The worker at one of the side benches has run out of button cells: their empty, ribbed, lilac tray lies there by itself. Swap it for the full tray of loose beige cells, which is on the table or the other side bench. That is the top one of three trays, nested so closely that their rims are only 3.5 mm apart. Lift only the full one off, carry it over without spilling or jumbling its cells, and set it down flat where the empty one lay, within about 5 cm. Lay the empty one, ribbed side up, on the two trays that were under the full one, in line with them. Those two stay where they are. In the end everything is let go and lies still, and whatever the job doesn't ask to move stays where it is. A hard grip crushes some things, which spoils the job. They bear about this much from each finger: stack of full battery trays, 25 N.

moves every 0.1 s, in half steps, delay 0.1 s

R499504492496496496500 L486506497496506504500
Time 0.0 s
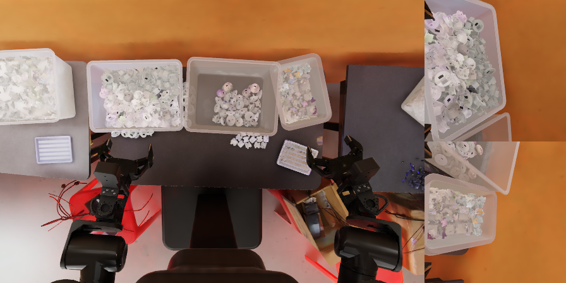C594 R582688240478558579596500526108e574627117 L443685241510556582599503485107e429624115

R501510486492490493500 L471510492494512506500
R500518474487482487500e572464495 L445516487489518513500e413478514
R500524466483478483500e588454496 L429526480483524517500e395470521
R497528458479474481500 L419528479483530521500
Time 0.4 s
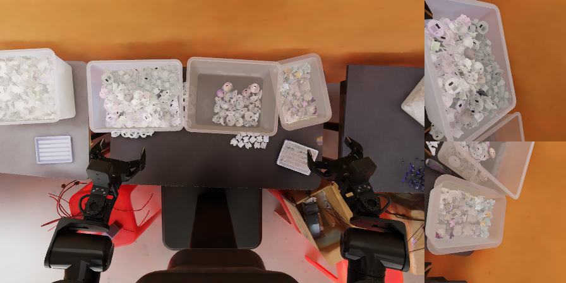C594 R583692235475568569592494539108e584622117 L432689238518565574595510469107e416621118

R499528458479474481500 L419528479483528519500
R500528462479474481500 L417528481483528519500
R500530464479474481500 L417530481483528519500
R498530466479474481500 L417532481483528521500
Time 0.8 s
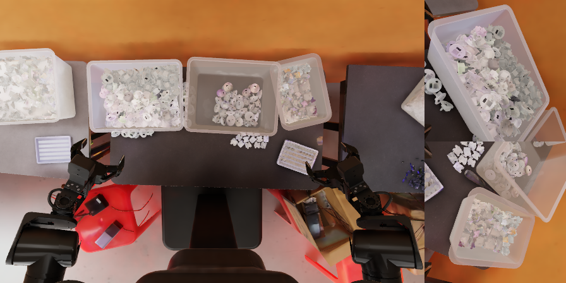C594 R583698228475580555583489555108e595617120 L418694234523574563585516450107e402615123

R498534466479474481500 L417532483483528519500
R498534470481474481500 L419532485483528519500
R500536472481474481500 L417534485483526519500
R499540478479474483500 L421536485483528519500
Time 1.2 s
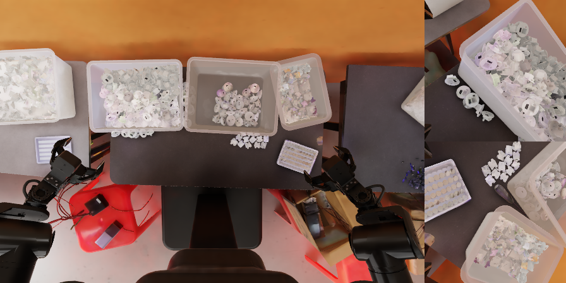C594 R583705221478590538570488570108e605614127 L402701231524584548571519432107e389609131

R501542480479474481500 L419536485483528519500
R501542486481474481500 L421536487483528519500
R499542488479474481500 L421538487481528519500
R502544494479474481500 L423540489481528519500
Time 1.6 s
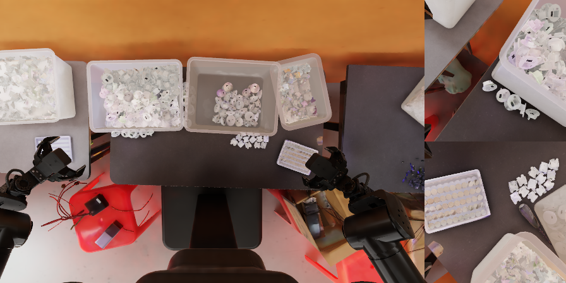C594 R584714217486597519554492584108e614615140 L387708228521592532552518416107e380604142

R500544500481474483500 L423540493483528519500
R502542502483474483500 L425542493483528517500
R502538506483476483500 L424542495483528517500
R502528506487484487500 L424542495483528519500
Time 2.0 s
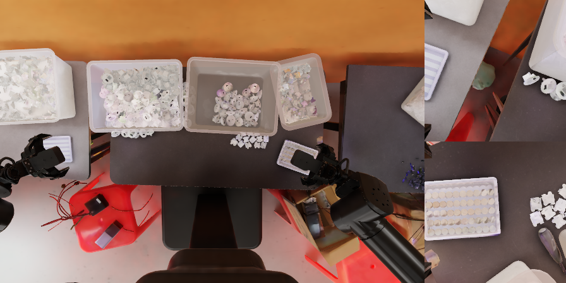C594 R584723216496600503538499593108e618619153 L371717227514597517531512406107e375603157

R501518508493488490500 L424542497481528519500
R500510504498494496500 L430542498483526517500
R502502502 L432538506487524517500
R502500502 L454528509491516511500
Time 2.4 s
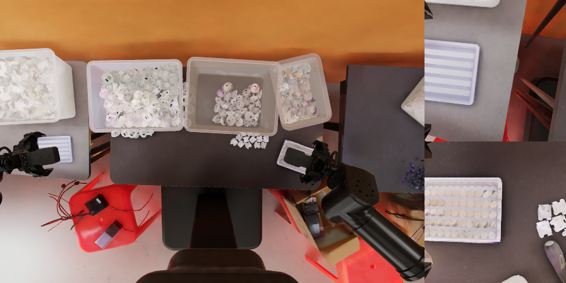C594 R584725217500600500533500594108e618621159 L356725225502600503509502400107e374606168

L471518510494510506500
L484508507
L496502502
hold
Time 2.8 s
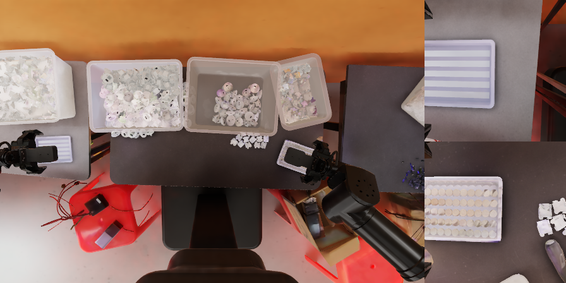C594 R584725217500600500533500594108e618622159 L352728227500600500505500400107e376612172

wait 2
R502512498 L498514498
R504526496 L492524497
R505542492500502500500 L490540497
R507552492500504500500 L486548501
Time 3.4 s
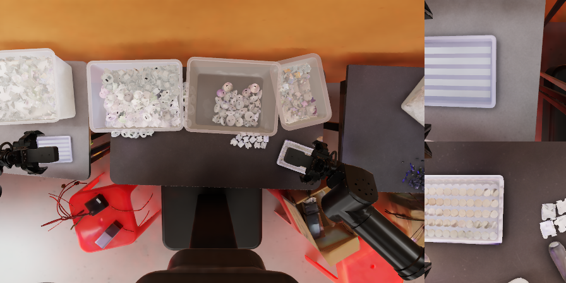C594 R585730216500600501533499594108e617623159 L351732226500600500504500400107e379616174

R506548494 L494546502
R502540498 L496536506
R500526502 L498524506
R500516502 L500516504
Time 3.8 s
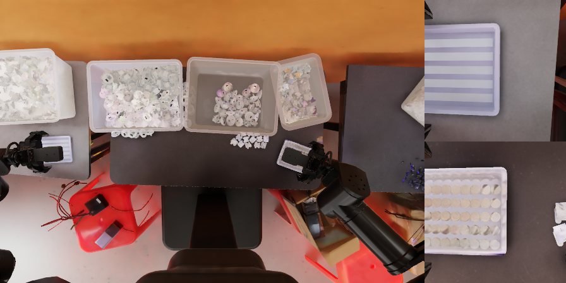C594 R586738215500600500534500594108e614627159 L350740225500600500504500400107e383623179

R502508502 L500508502
L500502502
hold
hold
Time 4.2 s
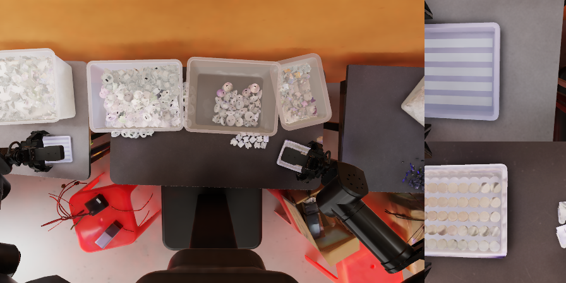C594 R586739215500600500534500594108e613628159 L350741226500600500505500400107e384625180

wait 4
R500500500500500500495 L502502500500502500495
R500500500500500500495 L500500500500502500495
R500500500500500500490 L500500500500500500490
R500500500500500500490 L500500500500500500490
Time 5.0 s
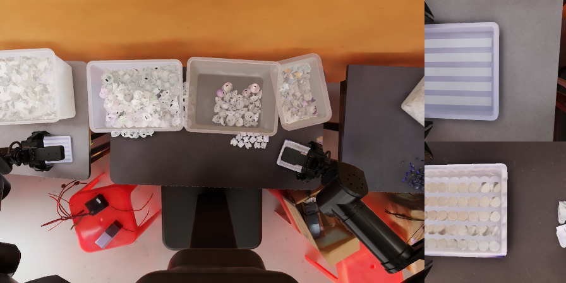C594 R586739215500600500534500594102e613628159 L350741226500600500504500400101e385625181

R500500500500500500490 L500500500500500500490
R500500500500500500490 L500500500500500500490
R500500500500500500490 L500500500500500500495
R500500500500500500495 L500500500500500500495
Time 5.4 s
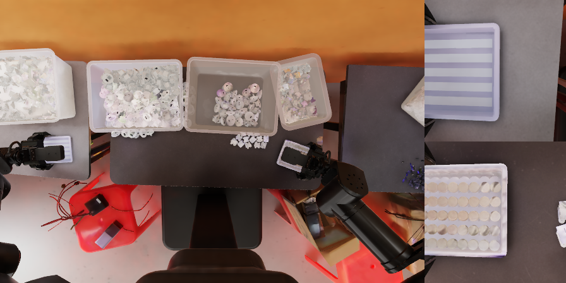C594 R586739215500600500534500594097e613628159 L350741226500600500504500400096e385625181

R500500500500500500495 L500500500500500500495
R500500500500500500495 L500500500500500500505
R500500500500500500505
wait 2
R500492500 L500492500
R500484500 L500484500
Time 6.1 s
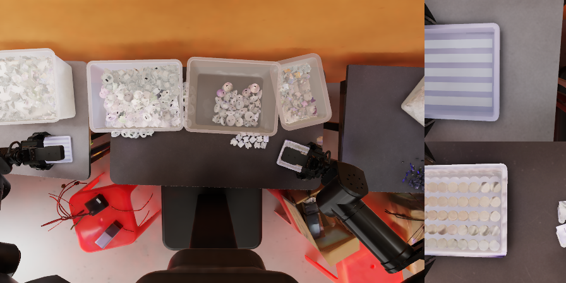C594 R586739215500600500534500594097e613627159 L350741226500600500504500400096e384624180

R500472500 L498474498
R498466500 L498468496
R498478500 L498480496
R498492500 L500494496
